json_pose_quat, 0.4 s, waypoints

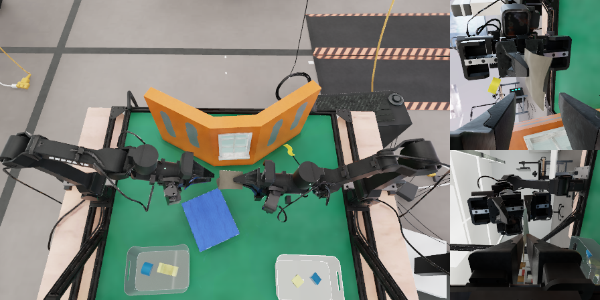R -21 -22 259, 2 100 7, 0 7 -100, 4. L -20 58 278, -1 -95 -30, 2 30 -95, 34. Camera -286 3 1023, 42 1 -91, 2 -100 -1
{"right": {"position": [-0.021, -0.022, 0.259], "rotation": [0.731, -0.682, 0.010, -0.007], "gripper": 0.004}, "left": {"position": [-0.020, 0.058, 0.278], "rotation": [0.003, 0.012, 0.805, -0.593], "gripper": 0.034}}

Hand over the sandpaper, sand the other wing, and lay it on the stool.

{"right": {"position": [-0.021, -0.022, 0.260], "rotation": [0.731, -0.682, 0.011, -0.008], "gripper": 0.001}, "left": {"position": [-0.021, 0.050, 0.259], "rotation": [0.009, 0.018, 0.744, -0.668], "gripper": 0.032}}
